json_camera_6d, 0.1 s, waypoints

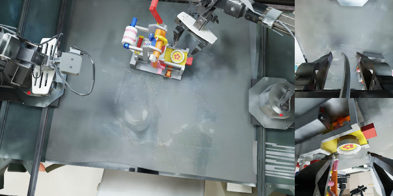R 126 -175 838, -33 52 79, 74 66 -12, 58. L -249 -62 691, 23 21 95, 8 -98 20, 47. Camera 919, 1 -19 -98
{"right": {"position": [0.126, -0.175, 0.838], "rotation": [0.579, -0.545, 0.607, 0.744, 0.657, -0.120], "gripper": 0.058}, "left": {"position": [-0.249, -0.062, 0.691], "rotation": [-0.970, -0.035, 0.240, 0.084, -0.977, 0.196], "gripper": 0.047}}

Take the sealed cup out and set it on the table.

{"right": {"position": [0.126, -0.182, 0.832], "rotation": [0.589, -0.529, 0.611, 0.727, 0.677, -0.114], "gripper": 0.059}, "left": {"position": [-0.247, -0.061, 0.693], "rotation": [-0.972, -0.049, 0.228, 0.093, -0.978, 0.184], "gripper": 0.048}}
